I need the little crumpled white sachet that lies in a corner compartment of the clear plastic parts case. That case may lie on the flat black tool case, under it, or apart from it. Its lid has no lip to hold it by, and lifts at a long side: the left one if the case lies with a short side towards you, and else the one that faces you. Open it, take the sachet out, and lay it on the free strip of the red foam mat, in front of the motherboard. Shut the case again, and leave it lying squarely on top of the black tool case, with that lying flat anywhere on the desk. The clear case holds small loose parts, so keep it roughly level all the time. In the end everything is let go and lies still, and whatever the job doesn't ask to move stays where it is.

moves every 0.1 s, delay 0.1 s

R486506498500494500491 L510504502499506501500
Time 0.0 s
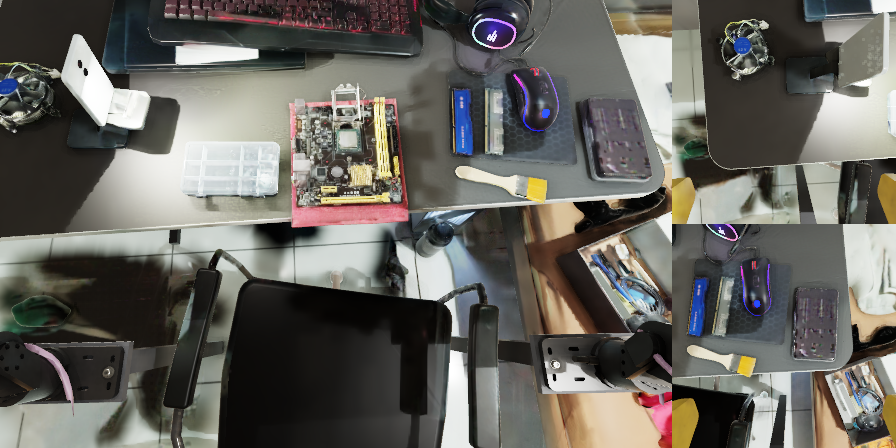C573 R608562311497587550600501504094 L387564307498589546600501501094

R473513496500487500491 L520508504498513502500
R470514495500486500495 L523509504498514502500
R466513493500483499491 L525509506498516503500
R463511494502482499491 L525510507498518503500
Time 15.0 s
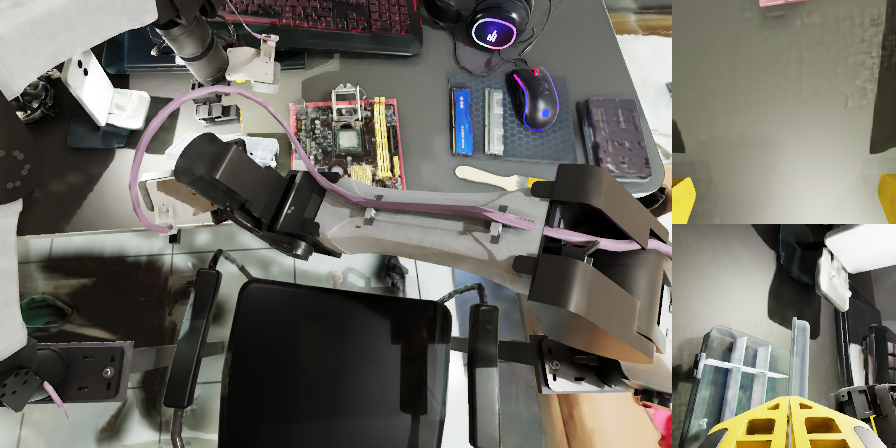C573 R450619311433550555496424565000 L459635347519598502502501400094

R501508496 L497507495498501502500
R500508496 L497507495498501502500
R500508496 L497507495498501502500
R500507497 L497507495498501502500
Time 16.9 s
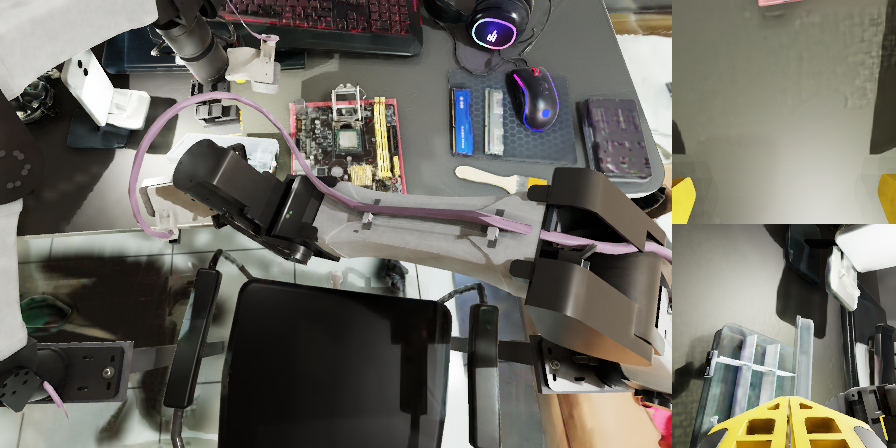C573 R450621310434552554494424565000 L459635347519598502502501400094

L497507495498501502500
L497507495498501502500
L497507495498501502500
R501499504 L497507495498501502500
R501498507 L497507495498501502500
R501495511 L497507495498501502500
R501492515 L497507495498501502500
R502489519 L497507495498501502500
R503486523 L497507495498501502500
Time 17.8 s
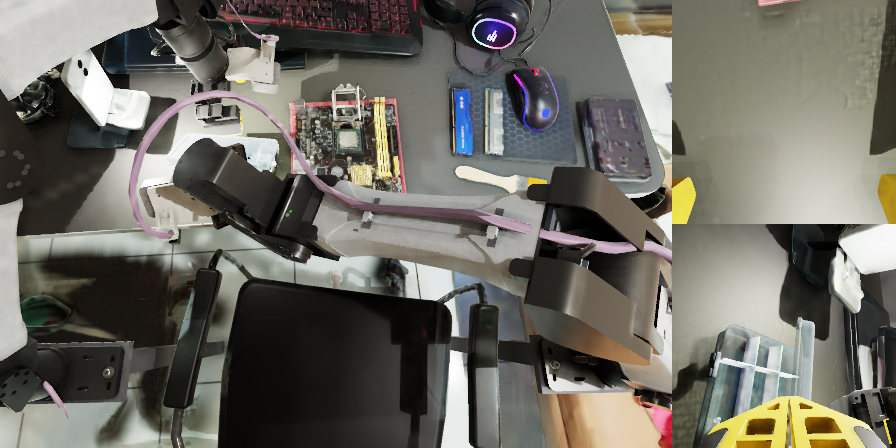C573 R449621310433553552493425566000 L459635347519598502502501400094

R504486524502502501500 L497507495498501502500
R505486525502503501500 L497507495498501502500
R505490521502503500500 L497507494497501503500
R505492519503503499500 L497507494497501503500
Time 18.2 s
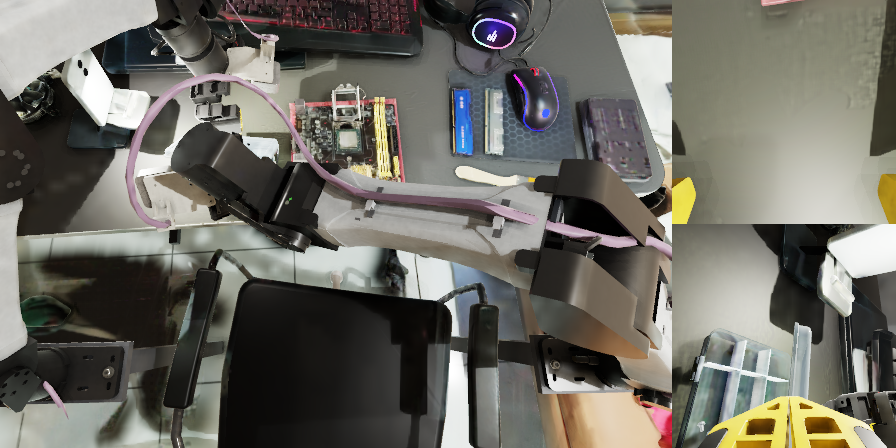C573 R449619312432553551493426567000 L459635347519598502502502400094

R505493519503503499500 L497507494497501503500
R506493518503503500500 L497506494498501502500
R506493518503504500500 L497506494498501502500
R506494518503504500500 L497506494498501502500
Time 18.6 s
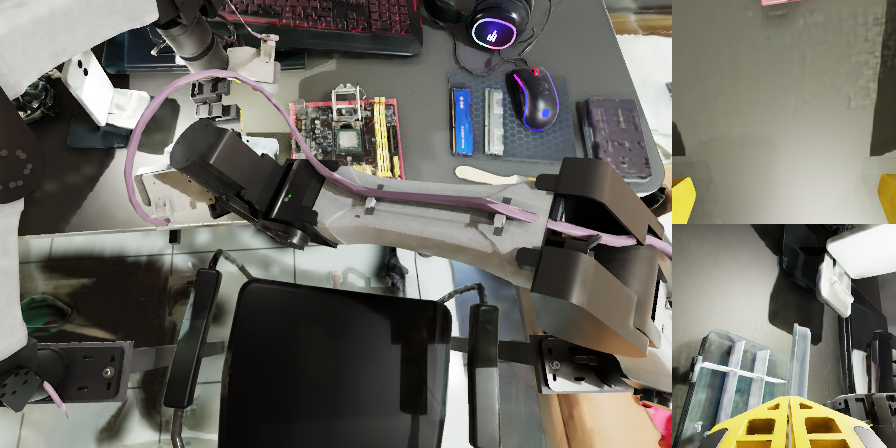C573 R449618312432553551492426567000 L459636347519598502502501400094

R506494517503504500500 L497506494498501502500
R506495515502504500500 L497506493498501502500
R506500511501503499500 L497506492497501503500
R505504506501503498500 L497507491497501503500
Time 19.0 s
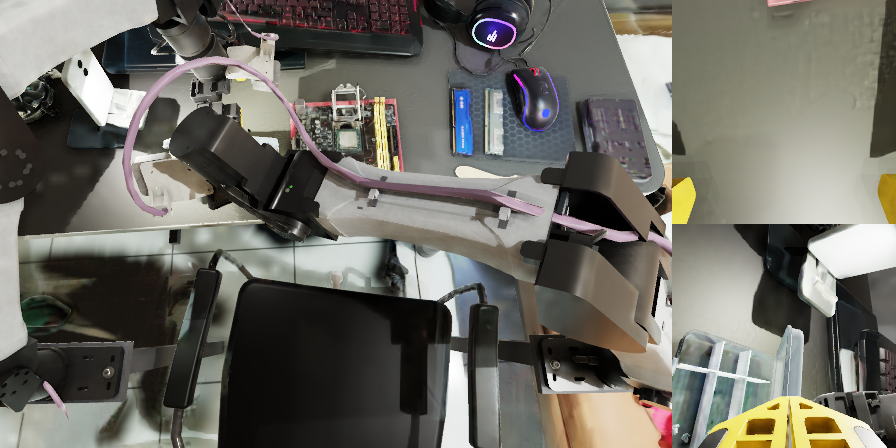C573 R449615316432550553496424565000 L460636348519598503502502400094

R505507502500502497500 L497506490496501503500
R505508501500502497500 L497506490496501503500
R505509500499501497500 L497506490496501503500
R504509499499501497500 L497506490496501503500
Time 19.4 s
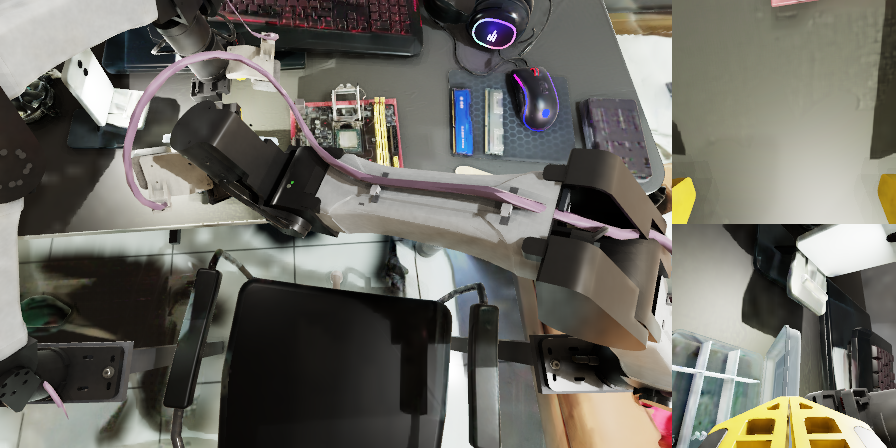C573 R449614316432549554497424565000 L460636348519598503502503400094

R504509499499501497500 L497506489496501503500
R504509499499501497500 L497506490496501503500
R504508499499501497500 L497506490496501503500
R504509499499501497500 L497506490496501503500
R504508499499500497500 L497506489496501503500
R503508499 L497506489496501503500
R503507499 L498497494496501503500
R503507499 L499488499496501503500
R503507499 L497470499496501503500
R502507498 L496449498
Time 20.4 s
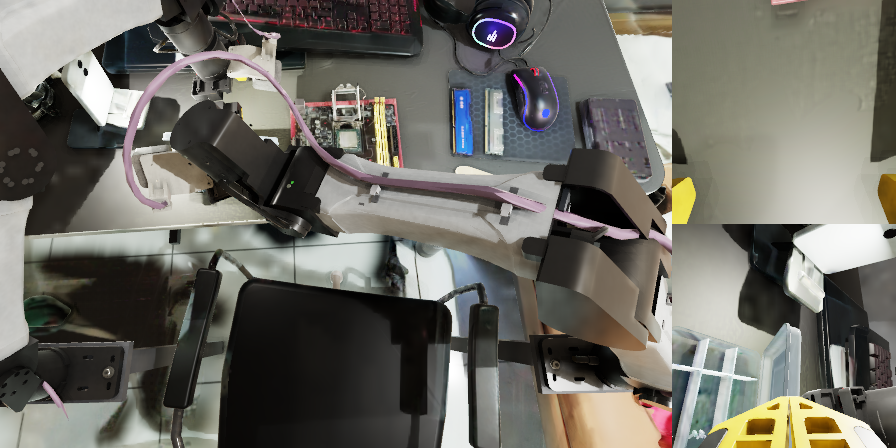C573 R449615317433549556497423564000 L460636348517599499501498400094

R501506497 L489429495501502498500
R498504496 L485418495503504495500
R491494492499496504500 L481418491503505492500
R482479488501495508500 L485429496505504492500
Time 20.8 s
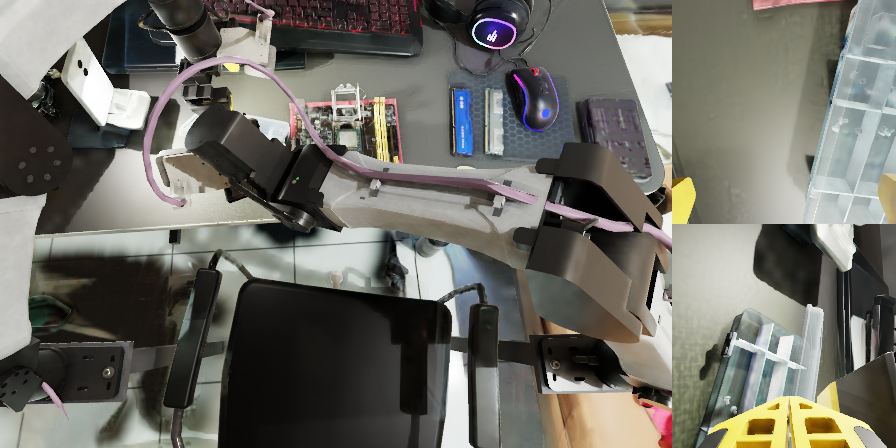C573 R456625320442558557491426567000 L457623346516598492498493400094

R478469486502494511500 L486428495507504490500
R479468489502495511500 L487439482508504488500
R481469490502495510500 L487444472509503486500
R484471492502496509500 L490448472511502485500
